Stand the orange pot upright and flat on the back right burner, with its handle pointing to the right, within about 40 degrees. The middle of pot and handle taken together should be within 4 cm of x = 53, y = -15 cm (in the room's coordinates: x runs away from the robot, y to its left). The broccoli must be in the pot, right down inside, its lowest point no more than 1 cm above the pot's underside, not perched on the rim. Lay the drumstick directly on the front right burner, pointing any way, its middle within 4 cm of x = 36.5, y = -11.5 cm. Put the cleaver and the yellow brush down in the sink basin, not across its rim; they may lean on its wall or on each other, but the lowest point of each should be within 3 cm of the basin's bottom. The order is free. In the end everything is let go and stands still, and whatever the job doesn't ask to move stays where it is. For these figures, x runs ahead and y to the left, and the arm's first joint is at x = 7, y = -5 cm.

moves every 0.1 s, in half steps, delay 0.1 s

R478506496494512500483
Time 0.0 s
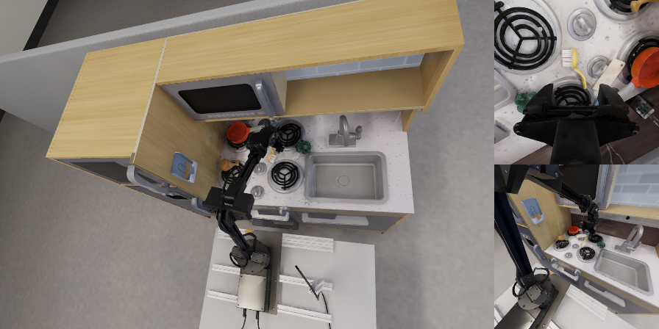C562 R455705349485596524418474552057

R451514489484524502483
R417522487478538502491
R388530484471550504500
R375528485471550504500
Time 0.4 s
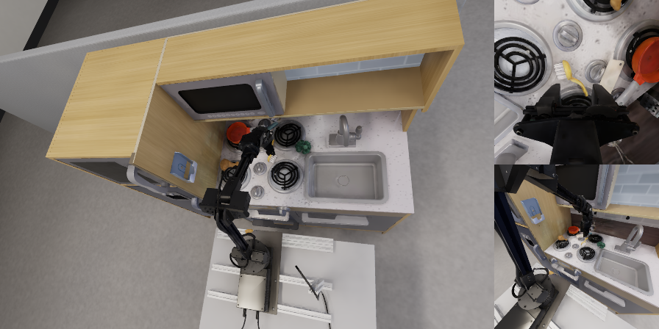C562 R447706348489598519438479575040

R373526485471552502500
R386526484473546502500
R399522484477538504500
R424518485481526504500
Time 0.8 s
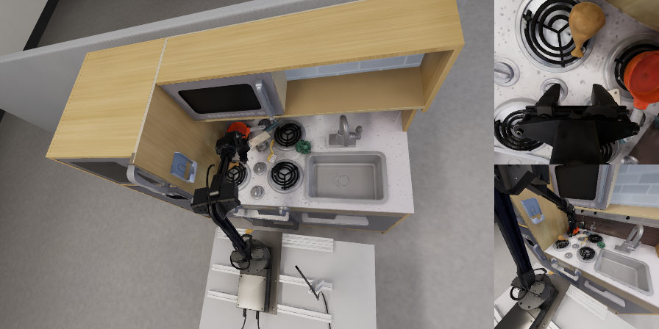C562 R426711346490599505475493597040

R443514486486516503500
R468508490491508501500
R482506491
R490504492
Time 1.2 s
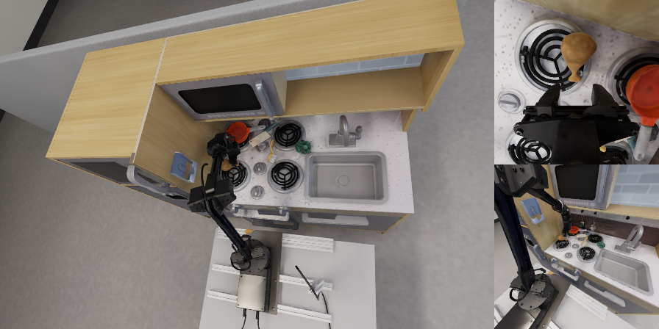C562 R418713346490600500486499599040

R492504493
R492504493
R493502495
R494502498
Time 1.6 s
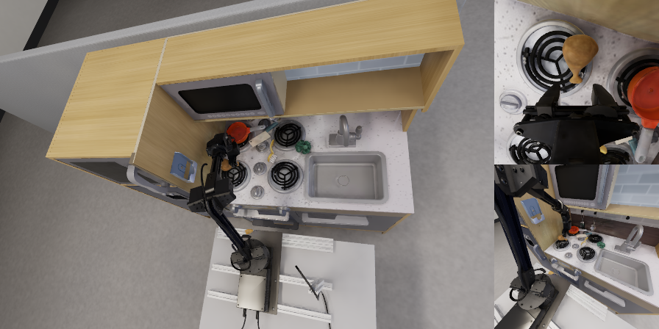C562 R418713345490600499486500599040

hold
hold
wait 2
R499522497
R498546495500498500500
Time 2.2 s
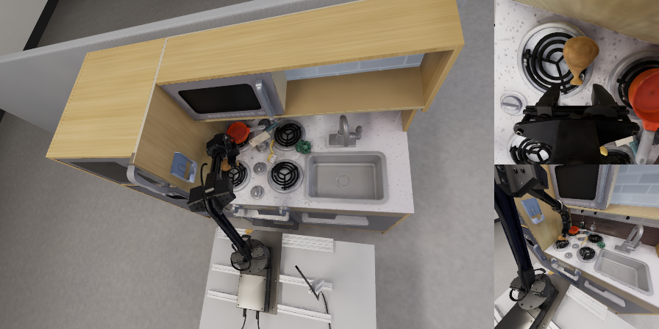C562 R417713345490599498486500599040

R498550495
R498546493
R500536496
R498532495
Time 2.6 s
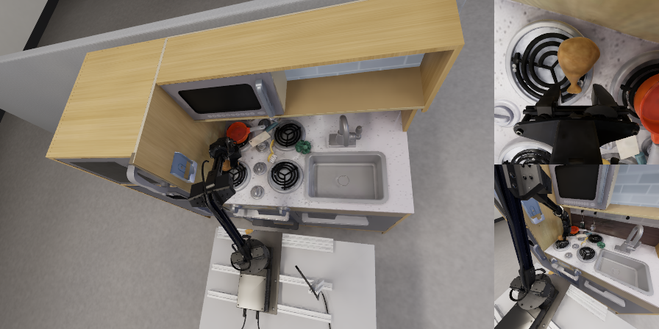C562 R416721345490599499487500599040

R499518497
R499508497
hold
hold
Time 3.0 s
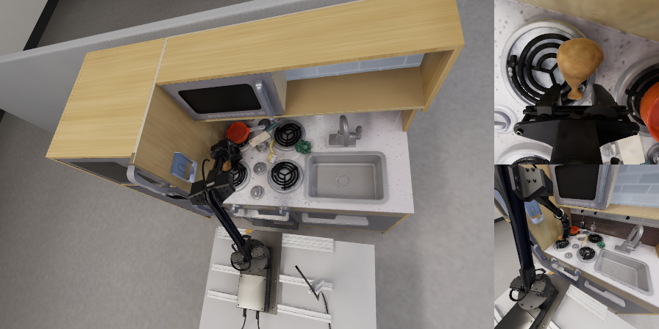C562 R416724345490599498488500599040

R501502498502498501461
R501502498502498501461
R502502501500500500476
R500500500500500500483
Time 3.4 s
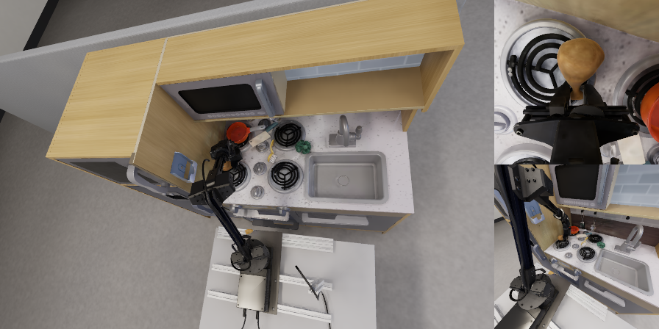C562 R416724345489599499487500599017

R500500500500500500484
R503502499500500500485
hold
R502478494501500498490
R504456491
R502454490
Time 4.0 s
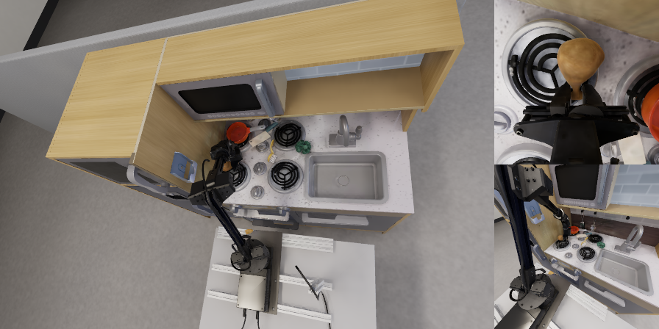C562 R416723344489599498487501599016

R498456495
R500476496
R501490498
R503494499
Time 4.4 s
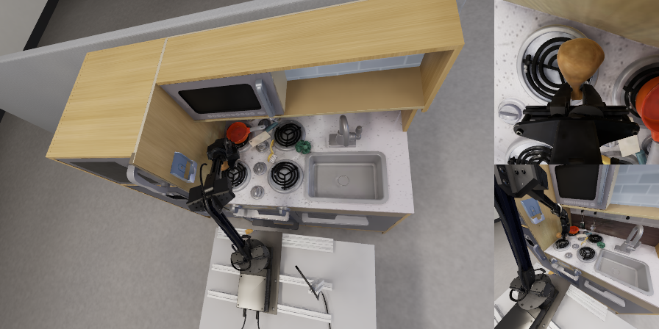C562 R416717343489599499486499599016

R502496501
R500496500
R502496501
hold
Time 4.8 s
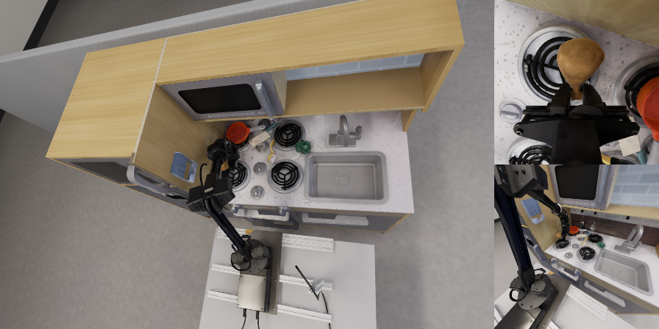C562 R416717343489599499486500599016

hold
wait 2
R526500495502510501490
R550500487501522503490
R586500473501534503490
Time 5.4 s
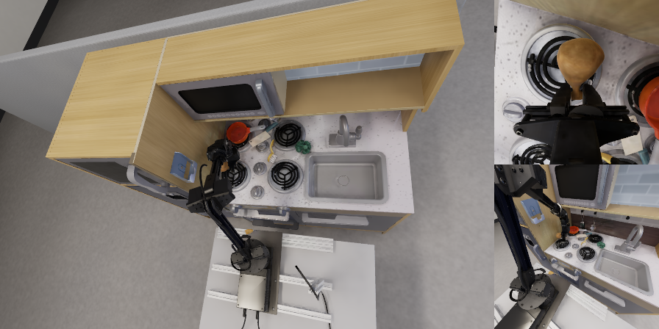C562 R417717341489599498487500599016

R618500467501546503490
R634498460503552503490
R634498458504552501490
R635500456501554503490
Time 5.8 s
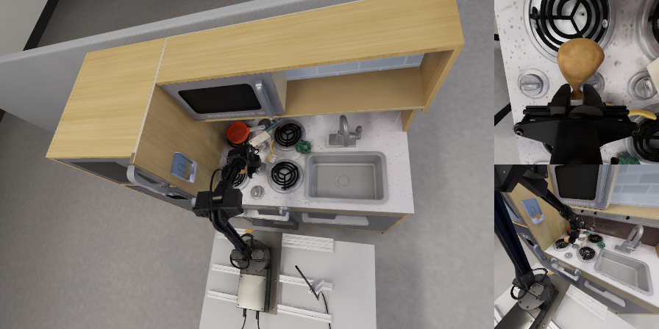C562 R439717334489599501516501599016

R633504455501554503490
R614508461499548502490
R595508471499544502490
R563522488502524501490
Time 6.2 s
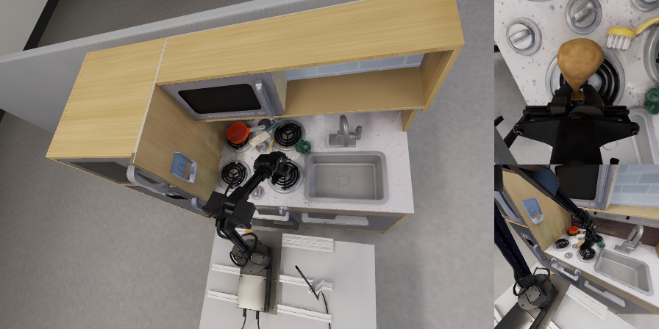C562 R461718326489599504547501588016

R542536501502510501490
R519542501
R506540496
R503524497
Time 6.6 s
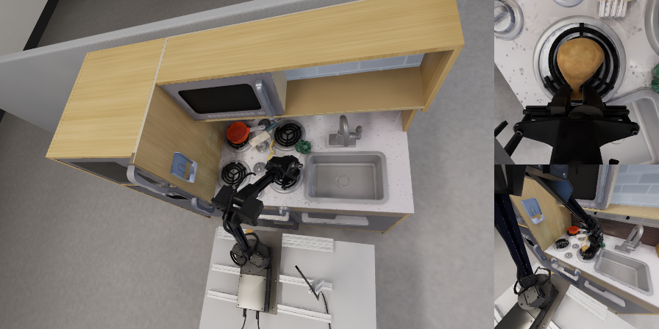C562 R468723325489599505553501585016

R503510497
R504504500
R504504500
R504504500
R504504500
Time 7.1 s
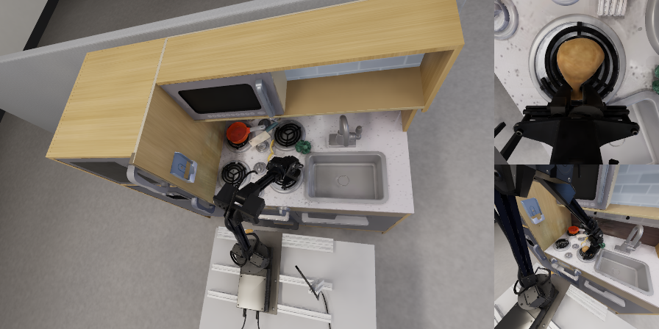C562 R468724325489599506553501585016

R504502500
hold
hold
R500502500499500502514
R498502499497500501514
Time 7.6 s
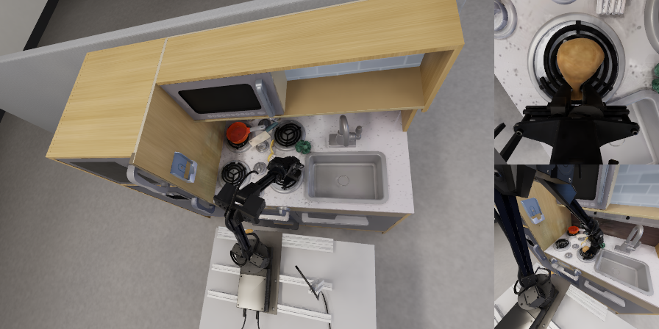C562 R468725325489599506553500585017

R503474503500500500510
R506446507501498498500
R496432522510492495500
R490422541523484490500
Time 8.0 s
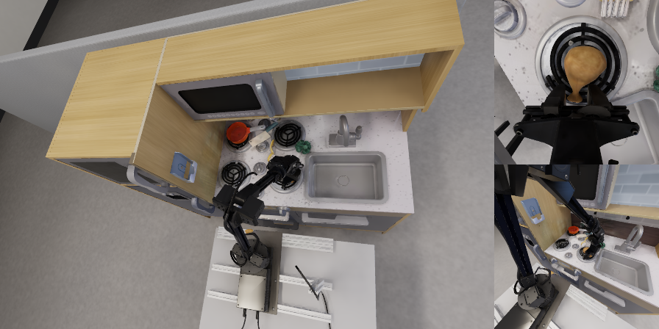C562 R468721325487599505552502585029

R466438570531474491500
R449454598536470490500
R430478612544462491500
R421496615548456493500
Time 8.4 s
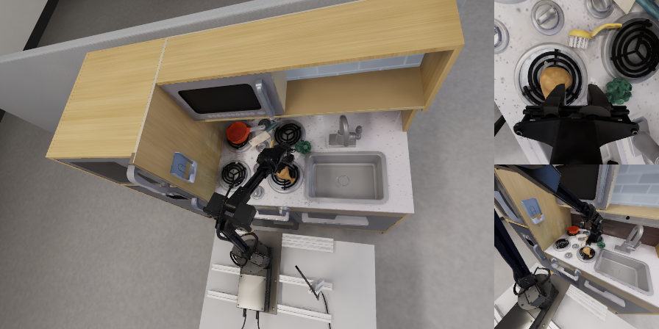C562 R464710340493596527539478589029

R419510610543460493500
R419518610541464494500
R424518597534468496500
R431516583527470498500
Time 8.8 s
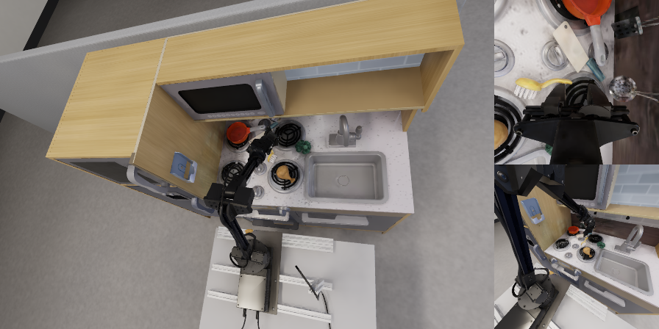C562 R451711362487583554513447584029

R448510557520478499500
R463506539513486499500
R477502521506492500500
R486498509
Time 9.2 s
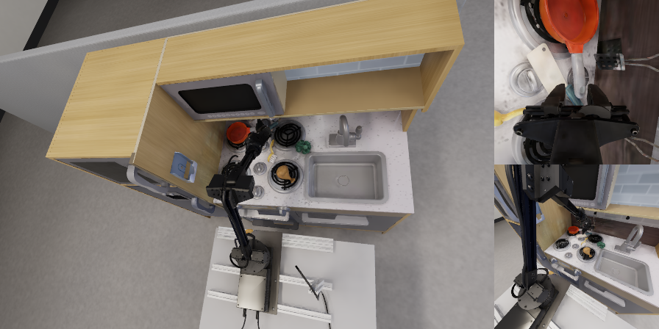C562 R444713373481576562502437578029

R488496504
R490494503
R490494503
R490494505
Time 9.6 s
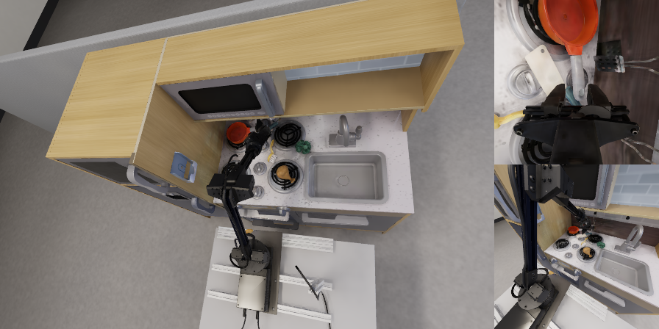C562 R443713373481576562502437577029

R490494503
R495496502
hold
hold
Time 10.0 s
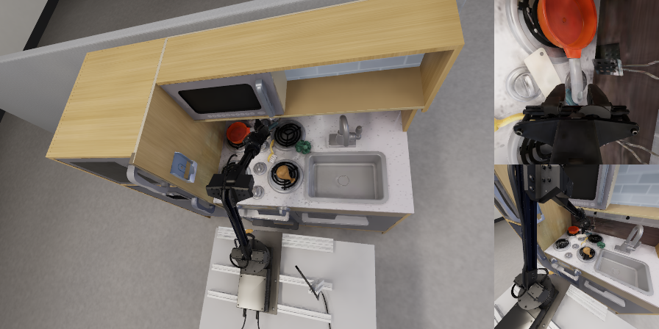C562 R442713374480575563501436577029

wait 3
R496512509
R493522519
R491530518
R492532516
R494526515
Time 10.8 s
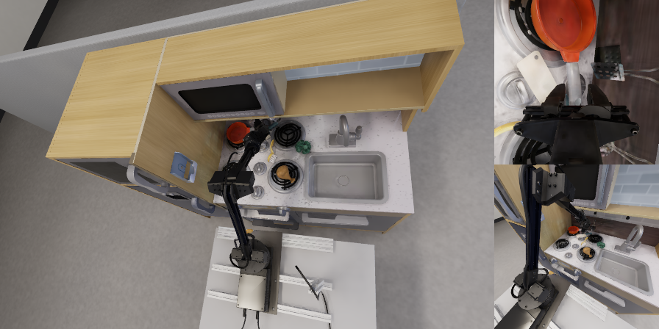C562 R441716377480575563501436577029

R495522513
R497514507
R499508502
R503506499
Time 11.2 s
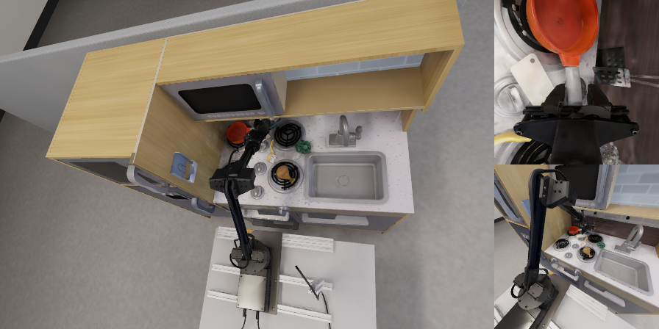C562 R440719379479575563501436577029

R503504499
R503504499
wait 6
R500500500500500500472
R500500500500500500472
R500500500500500500484
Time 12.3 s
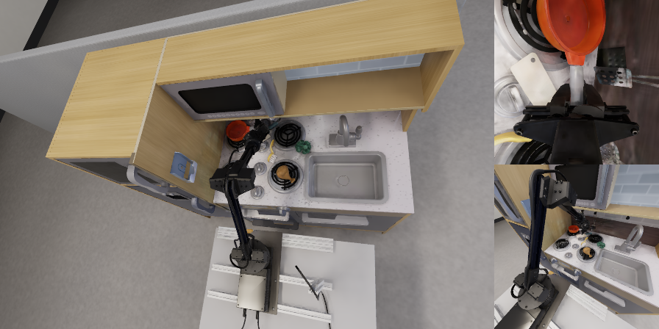C562 R440719379480575563501436577017

R500500500500500500484
R500500500500500500484
R497480492
R496460483498498499490
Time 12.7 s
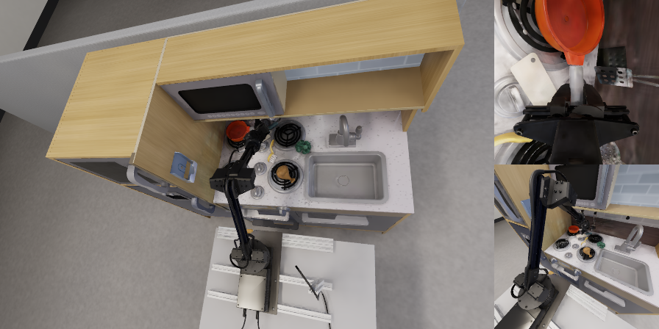C562 R440719379480575563501436577017

R497454486
R497454492
R496474494
R497488497
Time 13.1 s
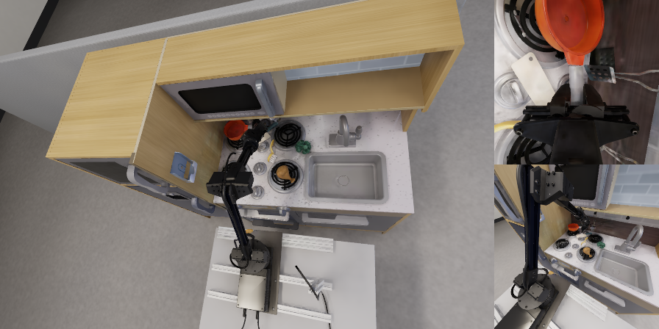C562 R440712378480575563500436577017

R496496499
R497498497
R496496499
R497498497
R496496499
R498496499
hold
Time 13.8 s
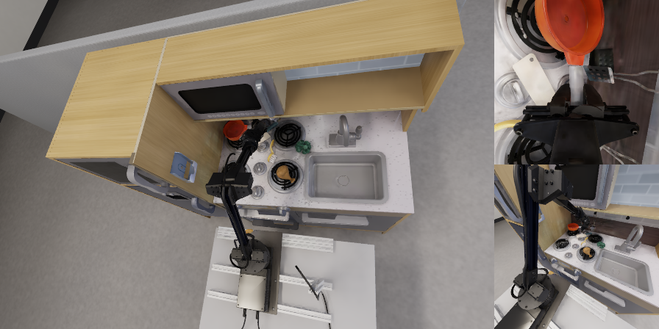C562 R440712377480575563499436577017

hold
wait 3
R518500481500504500490
R536498463502508501490
R573498456502512501490
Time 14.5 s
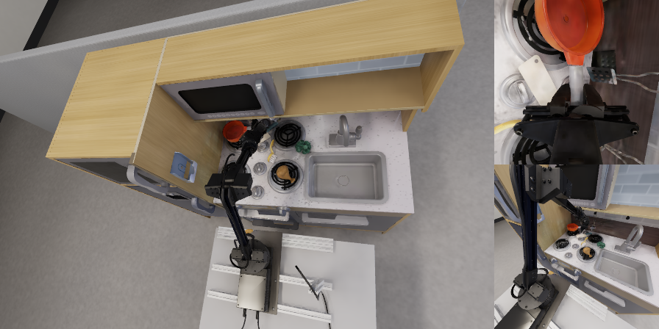C562 R439712374479576562499437577017

R610498455502518501490
R637500461500524500490
R645500469500524500490
R645502479498522499490
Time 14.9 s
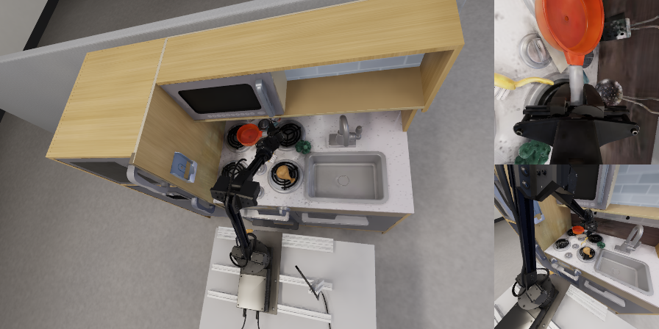C562 R458712366484576564506437577017

R648504485498522499490
R631504495501520498490
R612514499500520500490
R573528505498512499490
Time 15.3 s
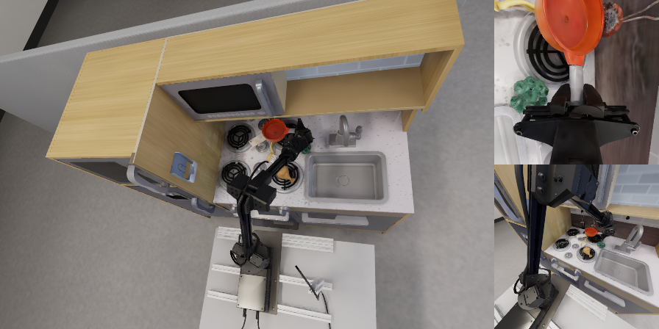C562 R482711365492575566514436575017

R543540510500506500490
R520542508
R510538502
R509522499
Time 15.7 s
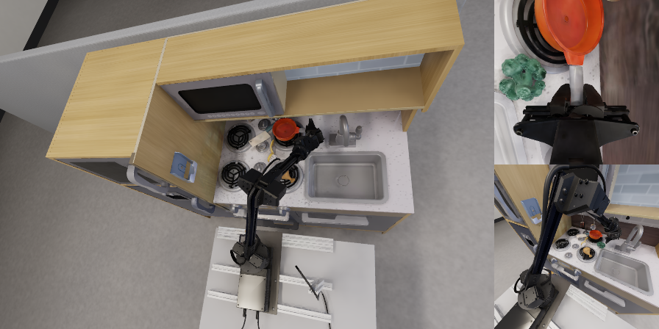C562 R488717366493576565517437575017

R511510500
R513502499
R513502499
R511502500
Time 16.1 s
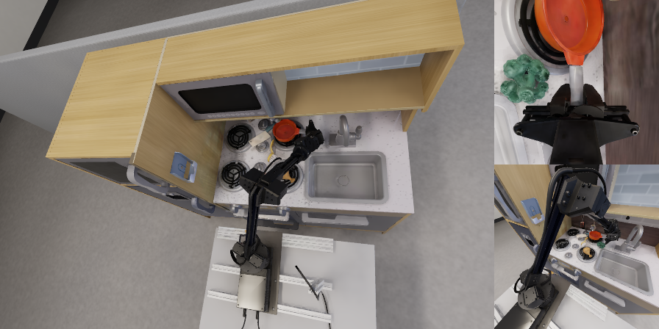C562 R488719366493576565518437576017

R511502500
R509502499
R505502498
hold
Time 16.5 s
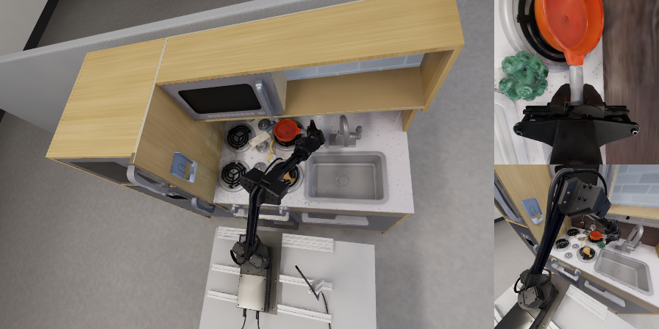C562 R489719366494576565518437575017

hold
hold
R500500500499500497517
R502498501501500498517
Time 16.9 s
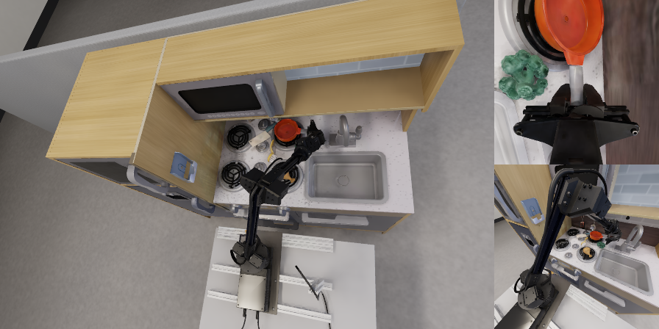C562 R490719366494575565518436575018

R496484483498498499513
R492470465
R494468466500488494500
R493476467499478487500
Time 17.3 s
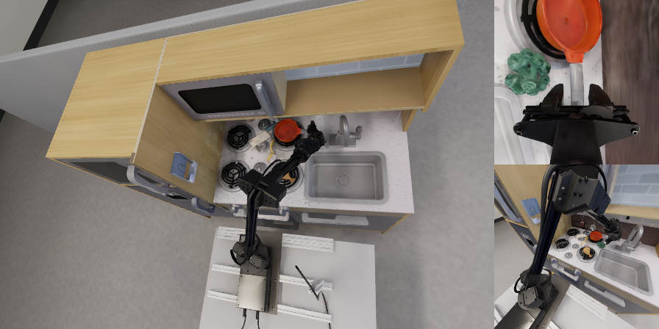C562 R490716364495575566516436575032

R493490474499464476500
R492496477498450467500
R491498479497448464500
R489500479497448464500
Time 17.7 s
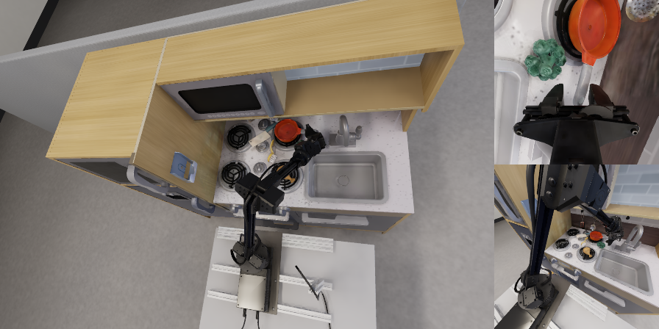C562 R489714359492577563481437575032

R484500481499446465500
R482502480499444465500
R481502482497444464500
R479502481497444464500
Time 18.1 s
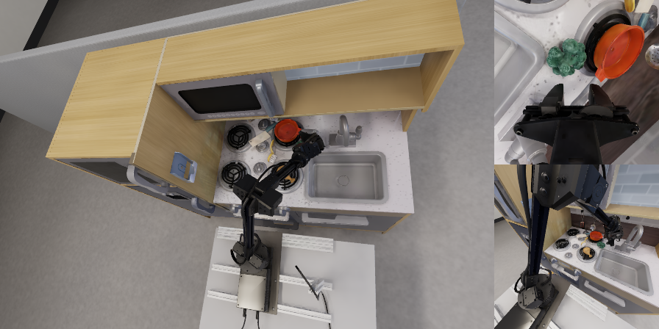C562 R487715355490580559437449559032

R479502483499446465500
R484502481499448465500
R488502482497454469500
R488500487498462473500
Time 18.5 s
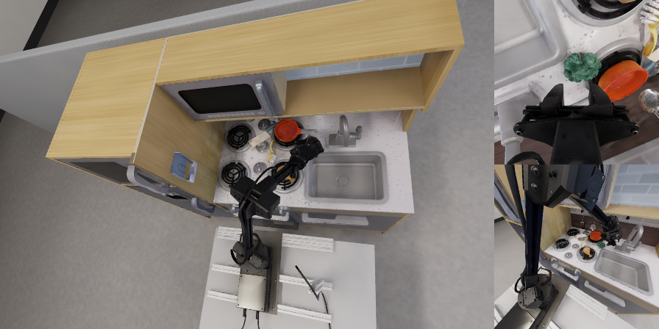C562 R486715351490584554409470530032

R488500491499472480500
R487498495499480487500
R488498498498488493500
R490500498
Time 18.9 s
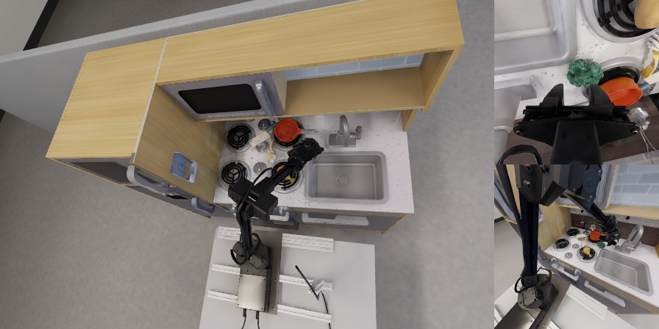C562 R485715349492585552403482515032

R492500499
R491500501
R491500501
R491500501
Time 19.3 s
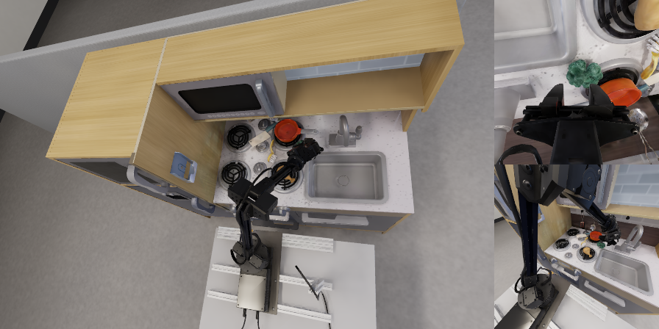C562 R485716349492585551403482514032

R496500500
hold
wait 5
R498514512501502503500
R499528523
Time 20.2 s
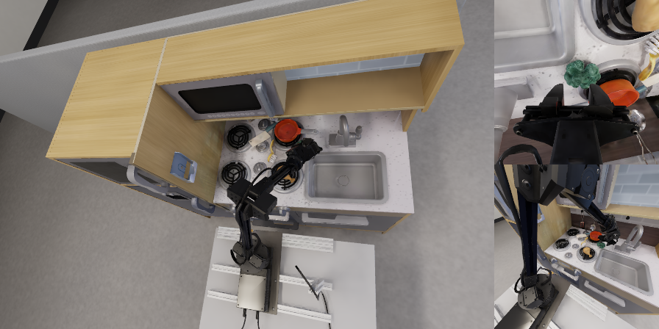C562 R484716349492586551402483513032

R498530523
R495532517
R496524516
R498522516
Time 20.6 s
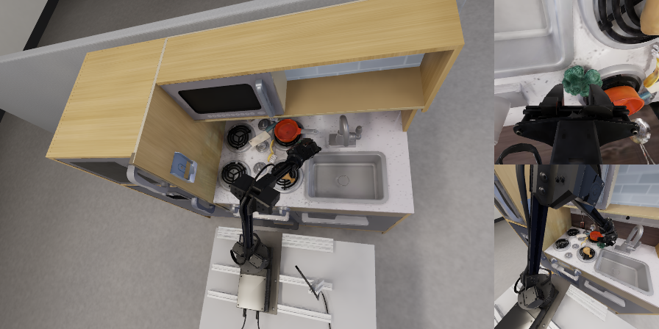C562 R483721352492586550402483512032

R498516510
R498506506
R500502504
R502500505
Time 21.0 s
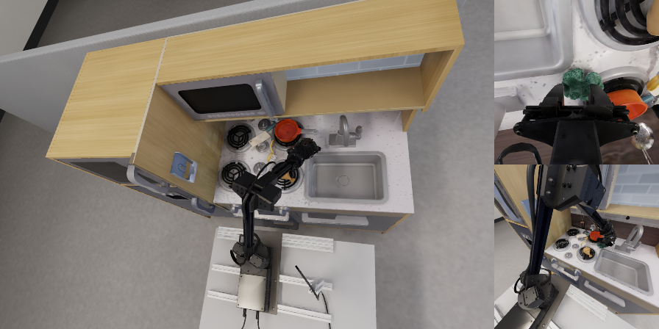C562 R483723353491586550402483512032

R503500503
R503502503
hold
hold
hold
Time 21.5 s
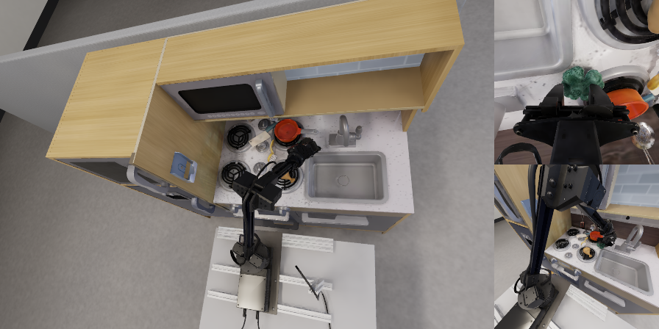C562 R483723353491586551402483513032

hold
R500500500500500500468
R500500500500500500468
R500500500500500500482
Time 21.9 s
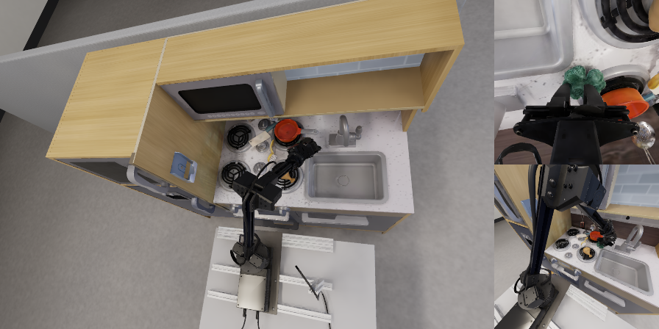C562 R483723353491586551402483513017

R498502499500500500486
R498500499500500500486
R498502499499500502486
R501480487
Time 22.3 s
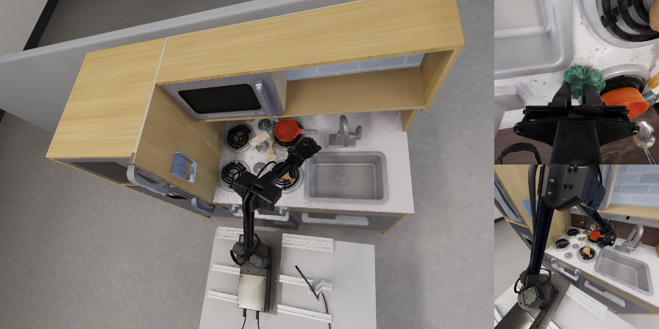C562 R483723354492586551402483513015

R503460475497502501490
R506438474
R504422480
R505438483
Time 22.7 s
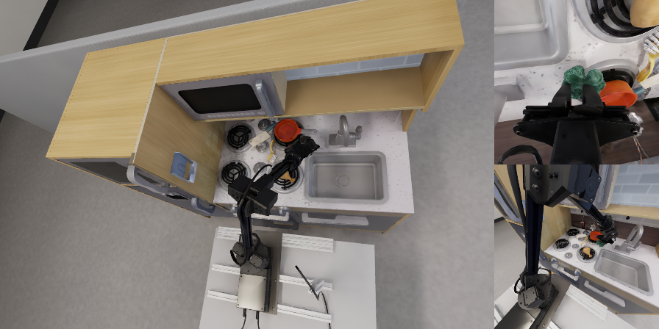C562 R482716352490586550402483511015

R506454485
R506478490
R505490493
R505496493
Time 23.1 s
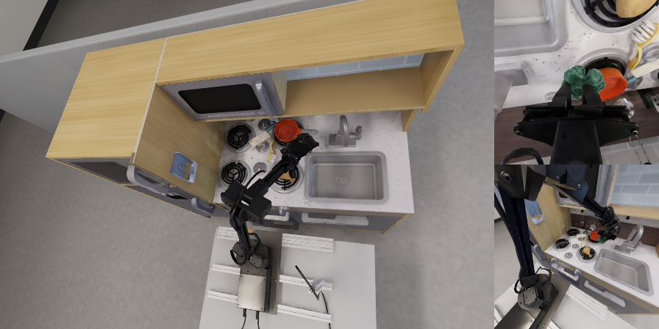C562 R482708350491585551402483511015

R505498493
R505496493
R505496493
R504498495
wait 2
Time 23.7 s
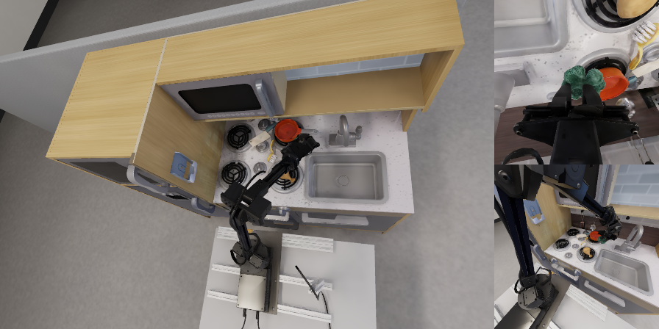C562 R483708350491585551402483511015

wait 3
R488488521504492495490
R475476542511484489490
R458484563516474481490
R442494576520464476490
R434506582521458474490
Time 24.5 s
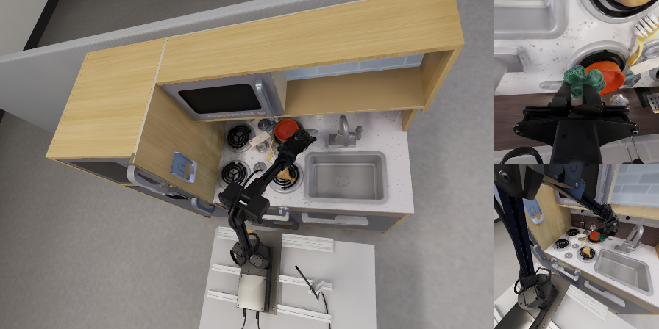C562 R480705355494583556400492501015

R435516580521458474490
R447530559514470482490
R459540540506482490490
R475548520501490496490
